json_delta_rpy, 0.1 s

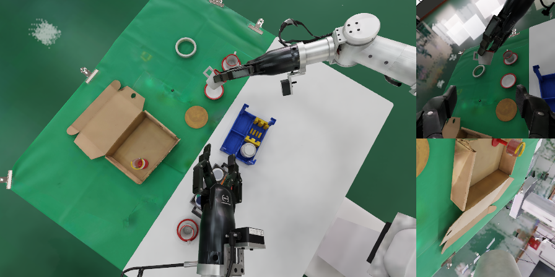R 536 -184 255, 73 61 -32, -12 58 81, 55. L 401 33 373, 47 -79 -40, -81 -21 -54, 69. Camera 402 84 886, 8 -13 -99, -83 -55 0

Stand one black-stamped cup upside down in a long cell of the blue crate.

{"right": {"position": {"x": -2.8, "y": 3.2, "z": 10.7}, "rotation": {"roll": 4.3, "pitch": 0.0, "yaw": -0.1}, "grip": 0.34}, "left": {"position": {"x": 6.3, "y": -7.9, "z": 3.1}, "rotation": {"roll": 1.9, "pitch": -3.2, "yaw": -1.9}, "grip": 0.56}}
